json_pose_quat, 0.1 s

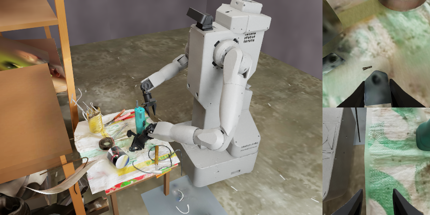R 349 -188 98, -2 64 -77, 100 2 -1, 38. L 557 21 20, 60 -25 -76, -39 -92 0, 31. Camera 821 1257 1197, -29 -77 -56, -94 35 0
{"right": {"position": [0.349, -0.188, 0.098], "rotation": [0.246, -0.657, -0.672, -0.237], "gripper": 0.038}, "left": {"position": [0.557, 0.021, 0.020], "rotation": [0.067, 0.920, -0.186, 0.338], "gripper": 0.031}}

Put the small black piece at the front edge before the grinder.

{"right": {"rotation": [0.246, -0.657, -0.672, -0.238], "gripper": 0.042}, "left": {"position": [0.543, 0.022, 0.052], "rotation": [0.082, 0.912, -0.224, 0.333], "gripper": 0.000}}
